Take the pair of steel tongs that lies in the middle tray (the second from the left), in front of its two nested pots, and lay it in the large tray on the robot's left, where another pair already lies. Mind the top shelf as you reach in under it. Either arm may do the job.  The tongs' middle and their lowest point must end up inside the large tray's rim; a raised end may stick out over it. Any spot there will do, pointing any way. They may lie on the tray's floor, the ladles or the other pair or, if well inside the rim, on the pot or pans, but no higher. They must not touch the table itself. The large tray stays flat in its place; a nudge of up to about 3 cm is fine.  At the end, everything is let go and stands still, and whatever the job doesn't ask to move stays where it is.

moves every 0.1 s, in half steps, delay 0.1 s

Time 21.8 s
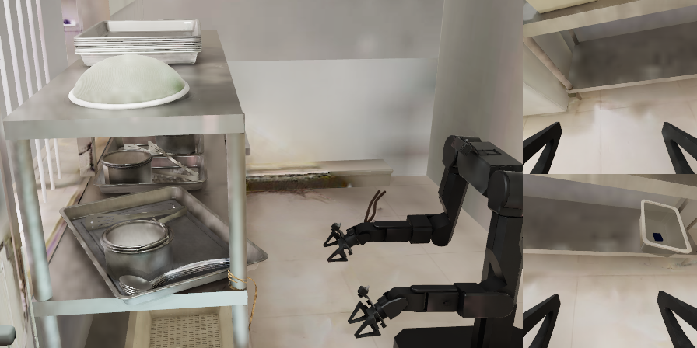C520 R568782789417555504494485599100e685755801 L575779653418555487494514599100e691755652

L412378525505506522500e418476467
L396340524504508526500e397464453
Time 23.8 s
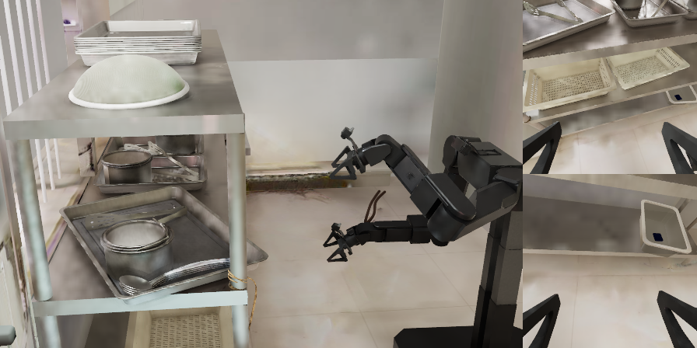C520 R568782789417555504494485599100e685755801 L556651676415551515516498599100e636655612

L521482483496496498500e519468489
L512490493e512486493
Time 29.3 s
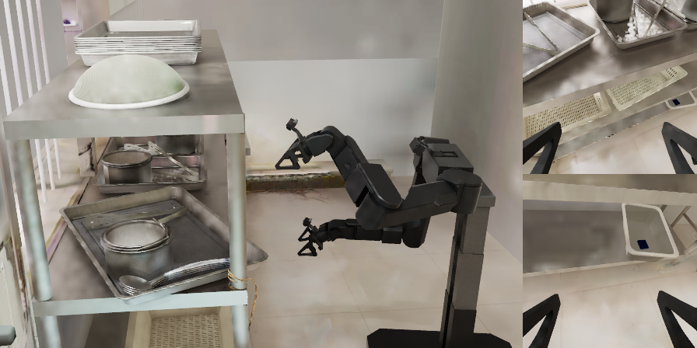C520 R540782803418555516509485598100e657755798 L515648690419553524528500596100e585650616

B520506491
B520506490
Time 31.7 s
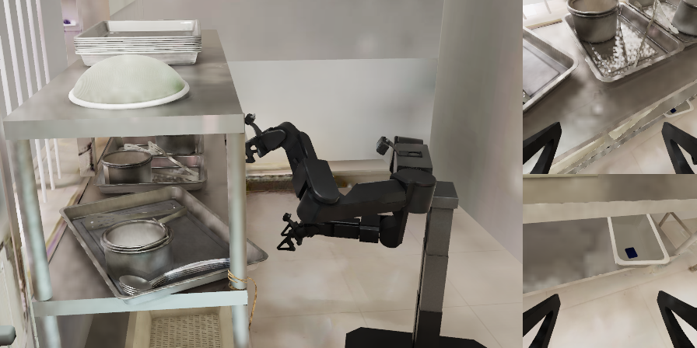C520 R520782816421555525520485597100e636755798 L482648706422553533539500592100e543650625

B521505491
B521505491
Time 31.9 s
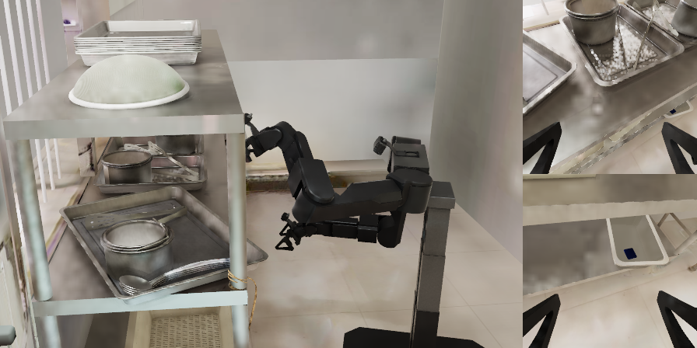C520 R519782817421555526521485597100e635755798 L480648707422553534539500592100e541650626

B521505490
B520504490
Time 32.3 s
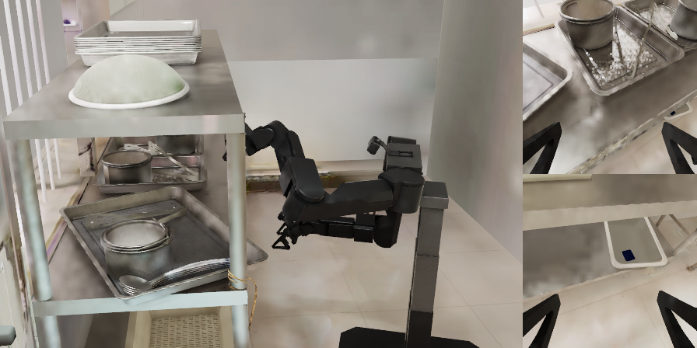C520 R515782819421555527523485596100e631755798 L475648711423553535541500591100e533650628

B520504491
B520504491
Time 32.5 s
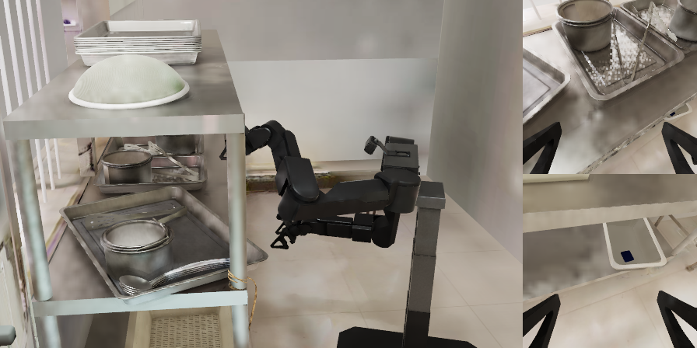C520 R514782820421555528523485596100e629755798 L473648712423553536542500591100e530650629

B521504491
B521504491
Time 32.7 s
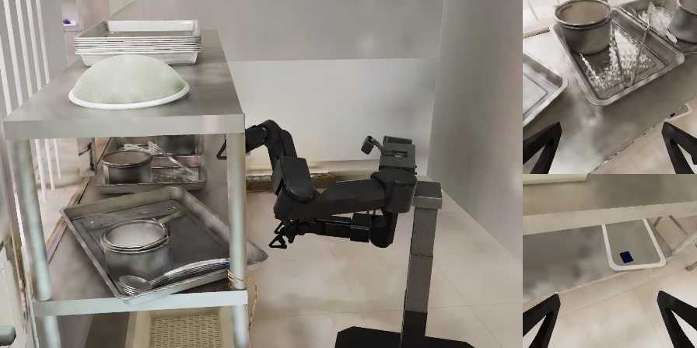C520 R512782822422555529524485596100e627755798 L470648714424553537543500590100e526650630

B521504491
B521504491
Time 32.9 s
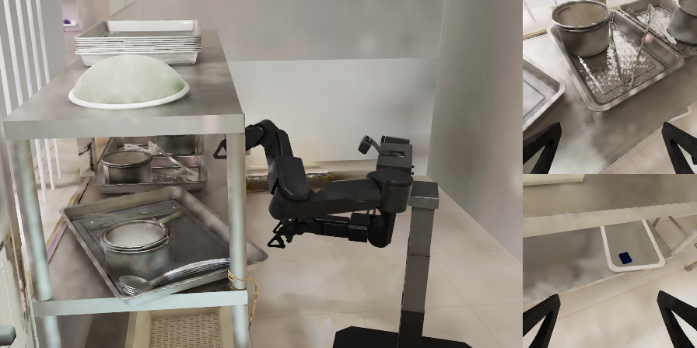C520 R511782823422555529525485596100e626755799 L468648716424553537544500590100e524650631

B520504491
B520504491
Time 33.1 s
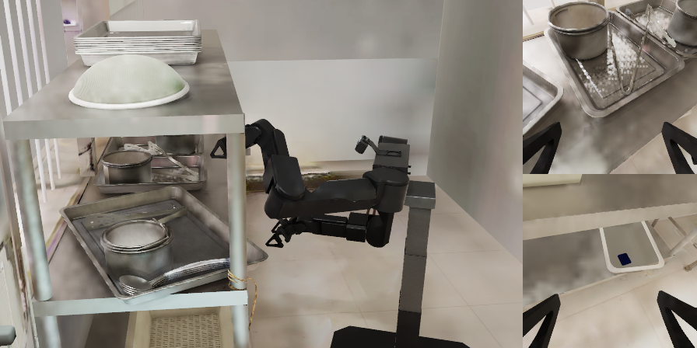C520 R509782824422555530526485595100e624755799 L464648718424553538545500589100e520650633

B520504490
B520504491
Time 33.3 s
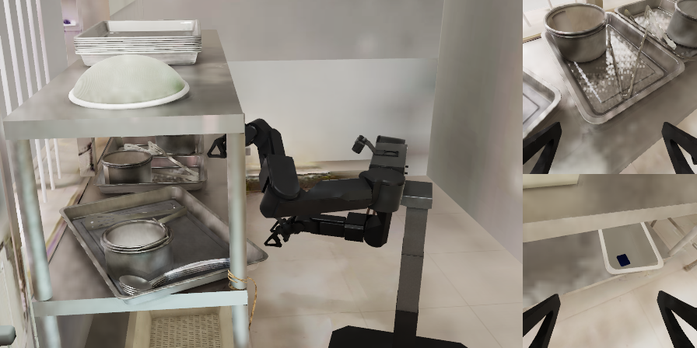C520 R508782825423555531527485595100e622755799 L463648719425553539545500589100e517650634

B520504491
B521504491
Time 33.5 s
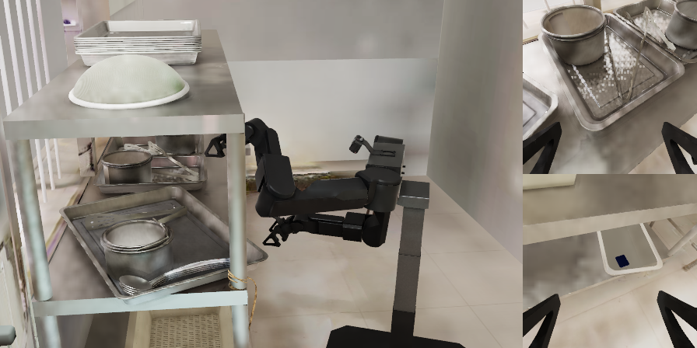C520 R507782827423555532528485595100e621755799 L460648721425553539546500589100e514650635

B521504491
B521504490
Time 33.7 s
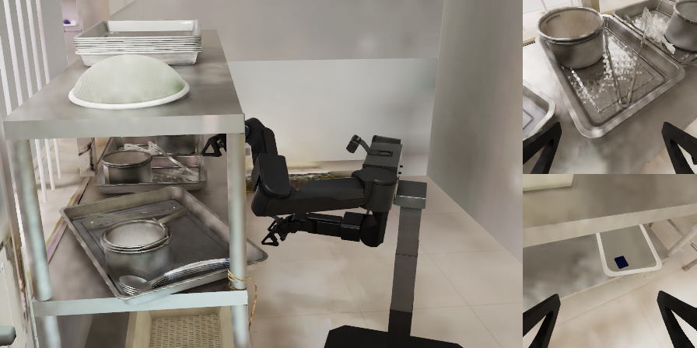C520 R505782828423555532529485595100e619755800 L458648722425553540547500588100e511650636

B521505490
B520505490
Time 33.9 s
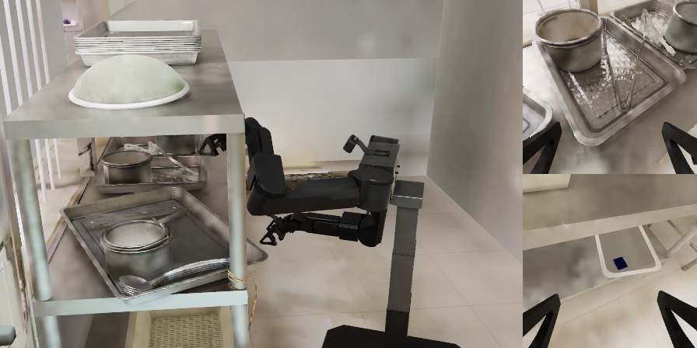C520 R504782830423555533530485594100e617755800 L455648724426553541548500588100e507650637

B520505491
B520504491
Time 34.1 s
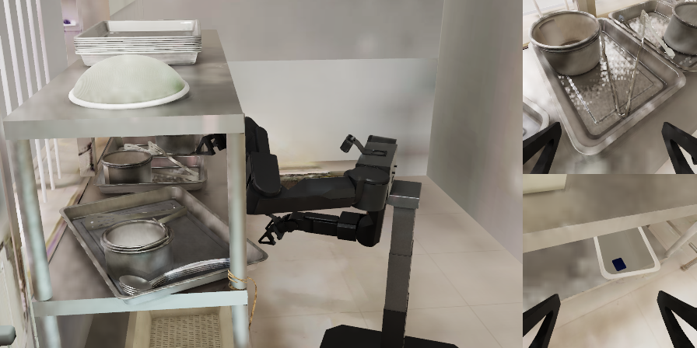C520 R502782831424555534531485594100e615755800 L452648727426553542549500587100e503650639

B520504491
B521504491
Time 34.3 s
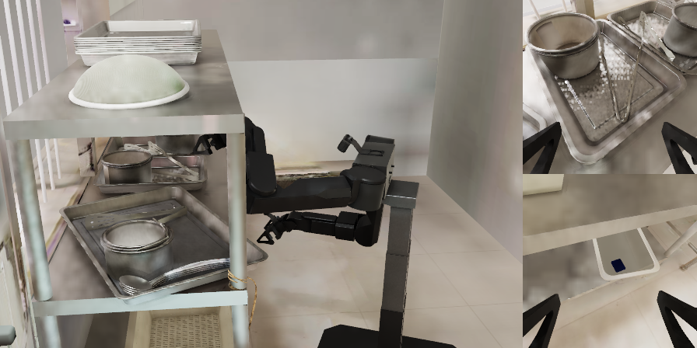C520 R501782832424555535532485594100e613755800 L450648728427553542550500587100e500650640

B521504490
B521504491
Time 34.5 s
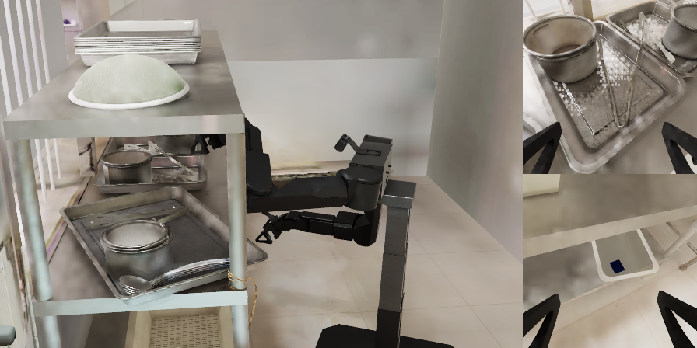C520 R499782834424555535532485593100e612755801 L448648730427553543550500586100e498650641

B521504491
B520504491
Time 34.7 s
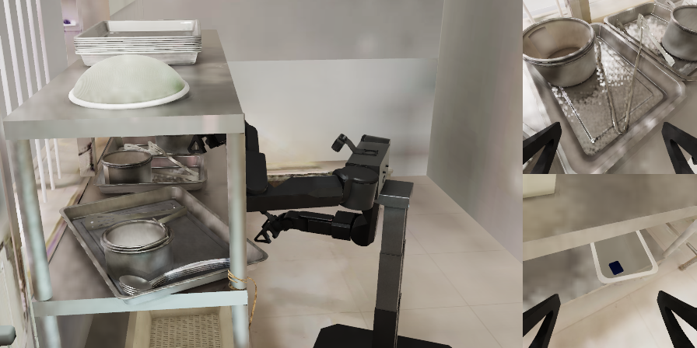C520 R498782835425555536533485593100e610755801 L446648732427553543551500586100e494650643

B520504491
B520504490
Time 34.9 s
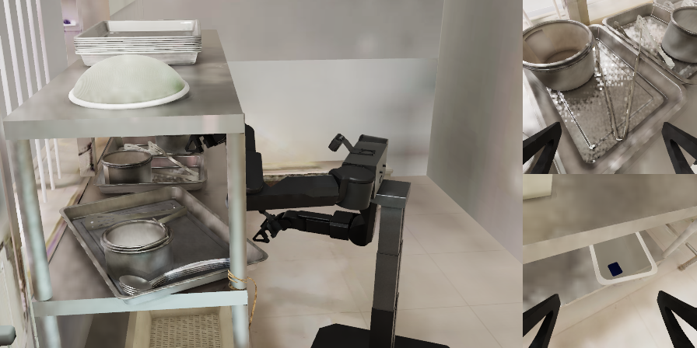C520 R497782836425555537534485593100e609755801 L443648734428553544552500586100e491650644

B515503493
B511502496
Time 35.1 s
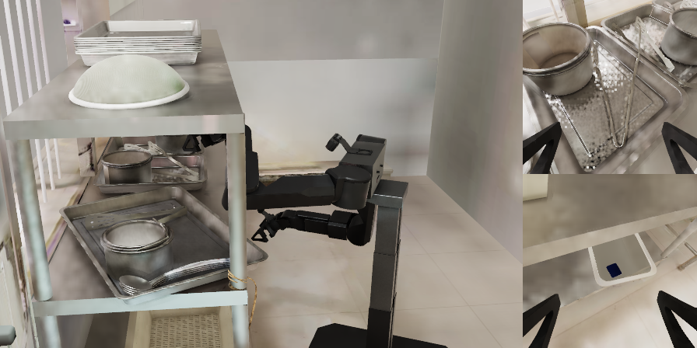C520 R495782838425555537535485592100e607755802 L440648736428553545553500585100e488650646

B506501498
hold
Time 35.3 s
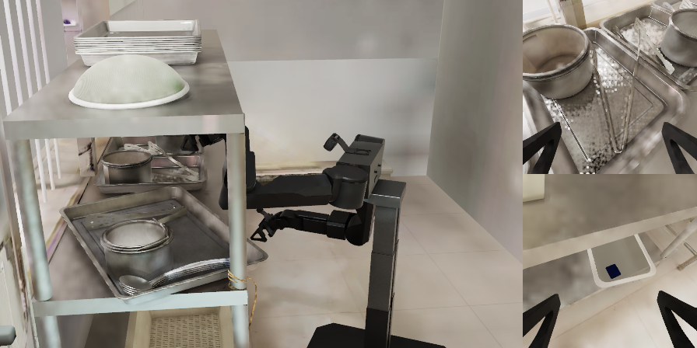C520 R494782839426555538535485592100e606755802 L440648737428553545553500585100e486650647

hold
hold
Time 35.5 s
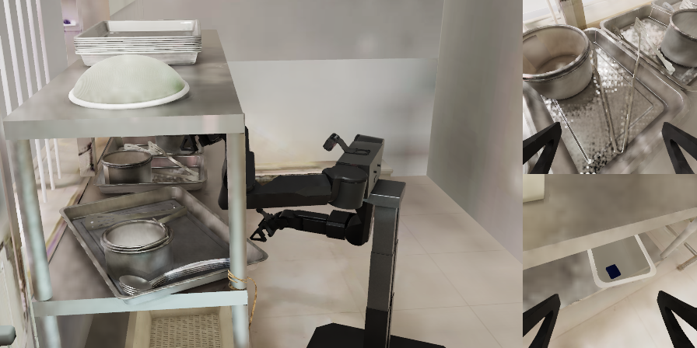C520 R494782839426555538535485592100e606755802 L439648737428553545553500585100e486650647

hold
L483512522501506491490
L465524543503512484490
L458524537503506484495
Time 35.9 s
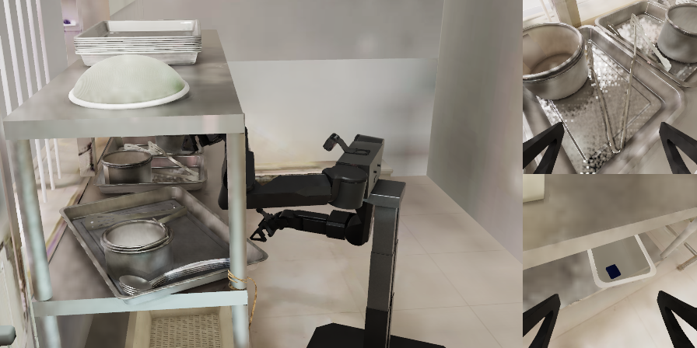C520 R494782839426555538535485592100e606755802 L439649739432555548557499582092e486650648

L457534540503508480490
L454536547504512477490
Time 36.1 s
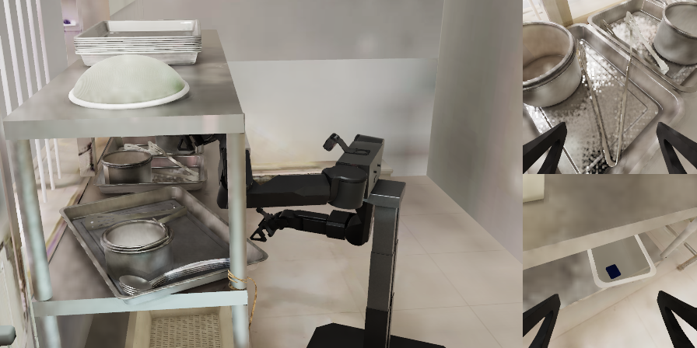C520 R494782839426555538535485592100e606755802 L435651744438560551561495579084e484651652

L454530537504506481495
L455534540503506480491
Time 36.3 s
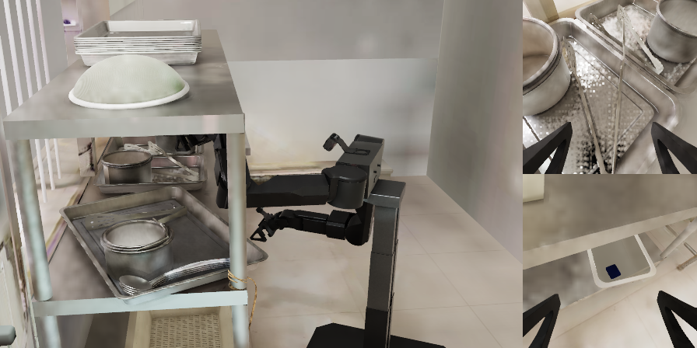C520 R494782839426555538535485592100e606755802 L431654749444563554564491577078e482652656

L453534546502510478491
L457534538503506480495
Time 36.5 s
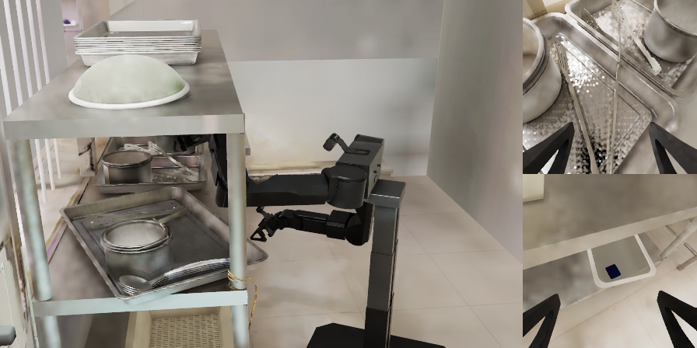C520 R494782839426555538535485592100e606755802 L429655752448565556566488574071e481652659

L457540538502506478489
L454542541503512475489
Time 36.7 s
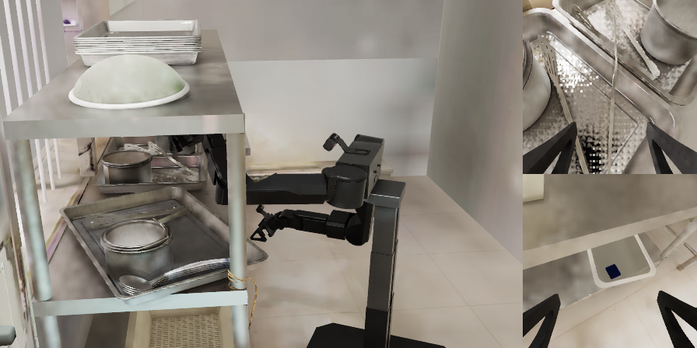C520 R494782839426555538535485592100e606755802 L426657756454567558568484571066e480653664

L456536536503506480495
L466542528503500484500
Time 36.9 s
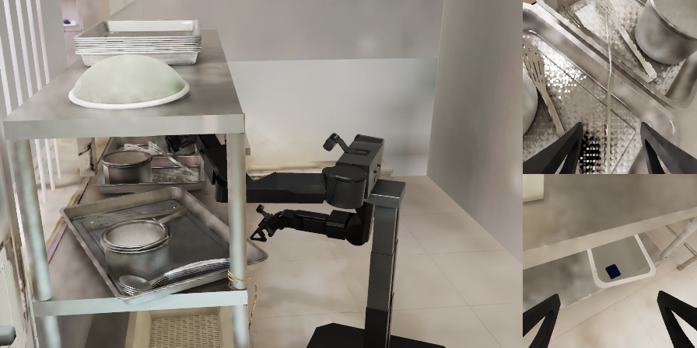C520 R494782839426555538535485592100e606755802 L422660761461569561571480568057e479653668

L475544524502500489500
L484538519501500491500
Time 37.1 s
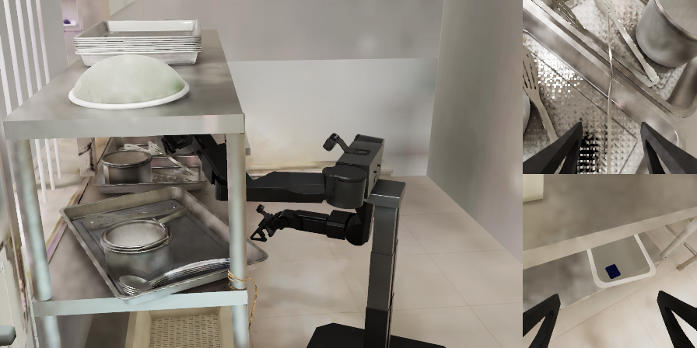C520 R494782839426555538535485592100e606755802 L419662763464570562571477567057e479653672

L490538519500500494500e498506518
L493534515e499506513
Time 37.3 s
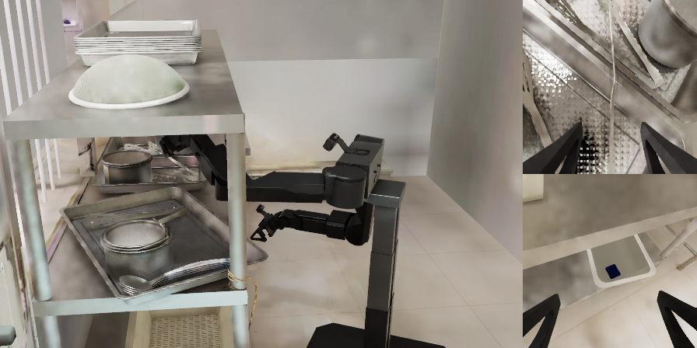C520 R494782839426555538535485592100e606755802 L418664765466570562570475567057e478654674

L492538512
L499526513
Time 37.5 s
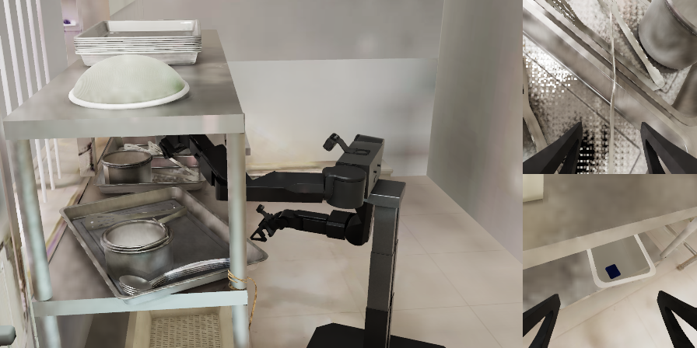C520 R494782839426555538535485592100e606755802 L418666765466570563570475567057e478654674

L499532513
L498534511
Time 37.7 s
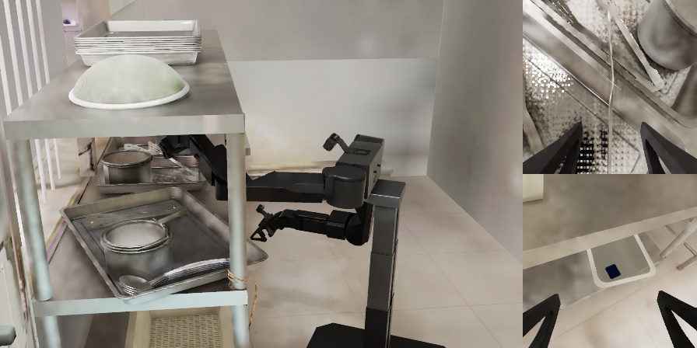C520 R494782839426555538535485592100e606755802 L418666766466570563570475566057e478655675

L495536510
L495538510
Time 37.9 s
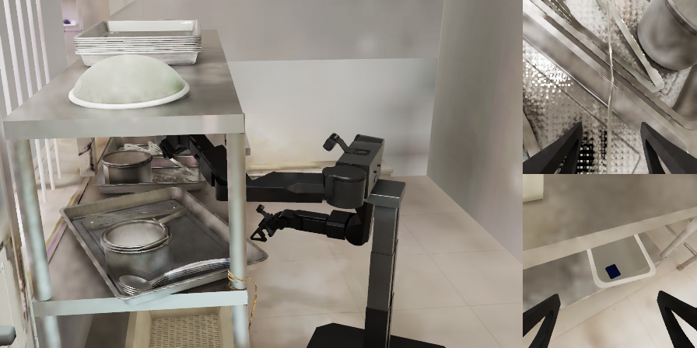C520 R494782839426555538535485592100e606755802 L417668767466570563570474566057e478655676

L496536512
L497532510
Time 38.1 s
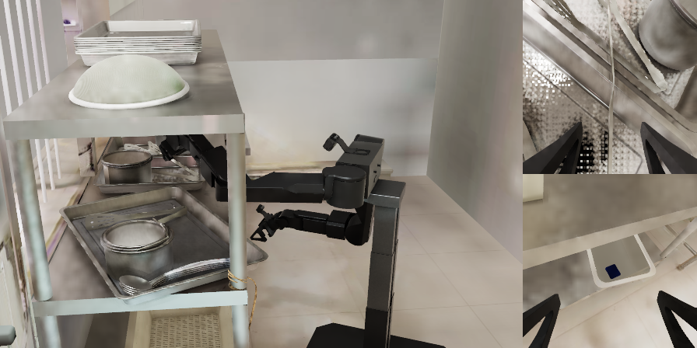C520 R494782839426555538535485592100e606755802 L417669768466570563570474566057e478656676

L498526507
L500524504
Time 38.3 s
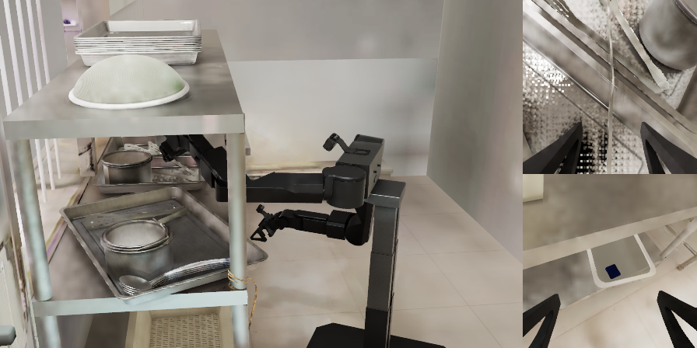C520 R494782839426555538535485592100e606755802 L417670768466570563570474566057e478656677

L500522504
L500522504
L500522504
L500522504
L500522504
L500522504
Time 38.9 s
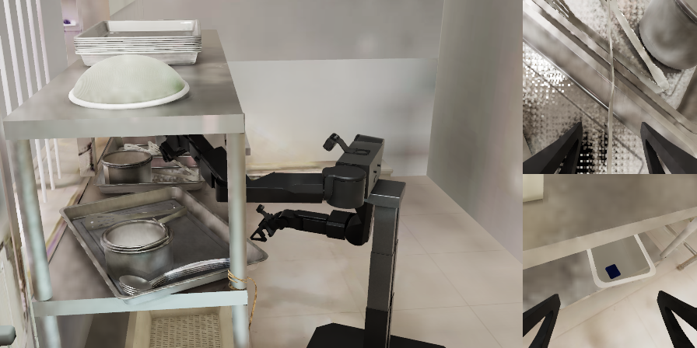C520 R494782839426555538535485592100e606755802 L417671768466570563570475566057e478657677

L500516504
L499506503
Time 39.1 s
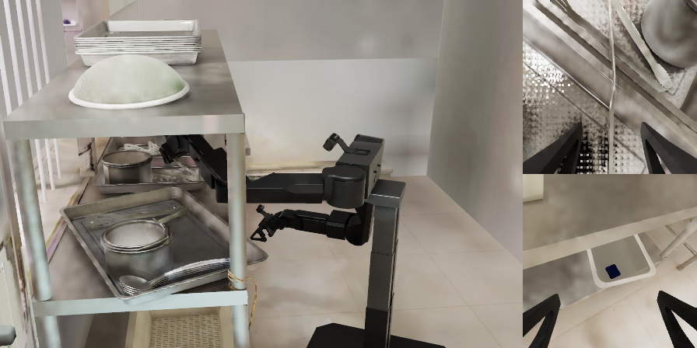C520 R494782839426555538535485592100e606755802 L417672769467571562570474566057e478657677

hold
hold
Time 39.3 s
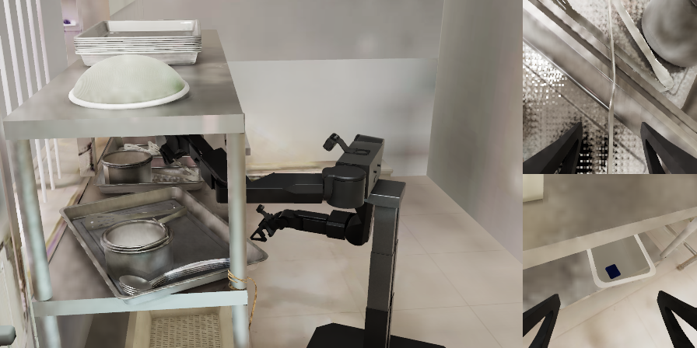C520 R494782839426555538535485592100e606755802 L417673769467571562570474567057e478657677

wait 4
L500500500500500500460
L500500500500500500460
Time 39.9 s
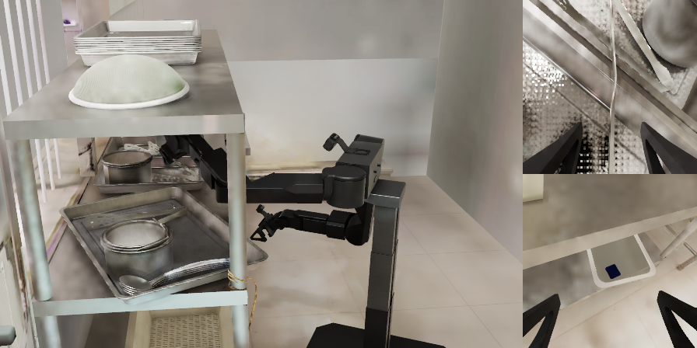C520 R494782839426555538535485592100e606755802 L417673769467571562570474567050e478657677

L499500498500500500460
L500500500500500500478
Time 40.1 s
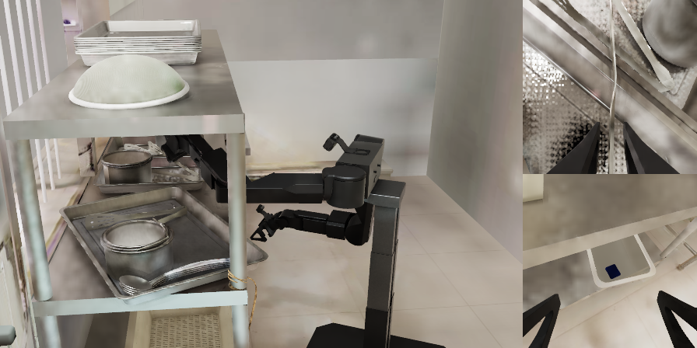C520 R494782839426555538535485592100e606755802 L417673769467571562570474567003e478657677

hold
hold
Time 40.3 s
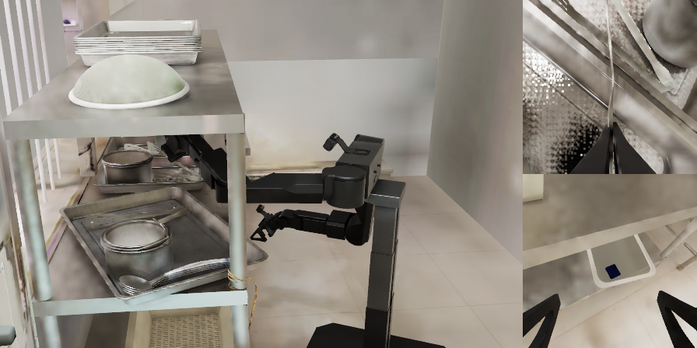C520 R494782839426555538535485592100e606755802 L417673769467571562570475567003e478657677

hold
L504472505497500508498
L508446510491498516498
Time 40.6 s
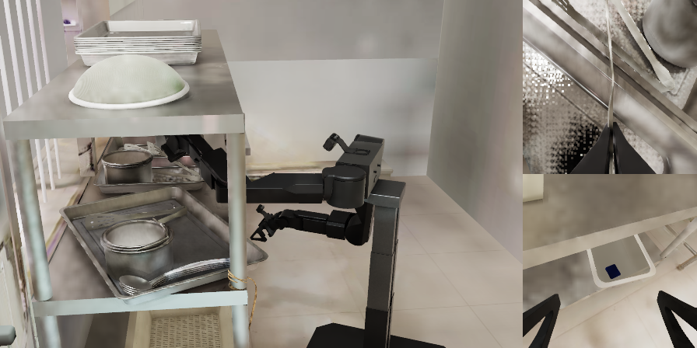C520 R494782839426555538535485592100e606755802 L417673769466571562570475567003e478657678

L518420513485498523498
L525394516487500528498
